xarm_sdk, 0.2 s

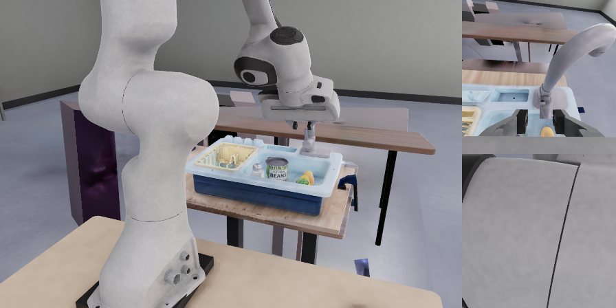R 457 -171 179, 50 -7 -86, 0 -100 9, 31. Camera -474 -352 467, 85 36 -37, 39 -92 -1
arm.set_servo_cartesian([456.5, -170.9, 179.0, 174.3, -30.1, 3.0])
arm.set_gripper_position(336)

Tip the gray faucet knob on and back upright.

arm.set_servo_cartesian([470.9, -175.7, 163.1, 174.1, -29.6, 2.7])
arm.set_gripper_position(357)
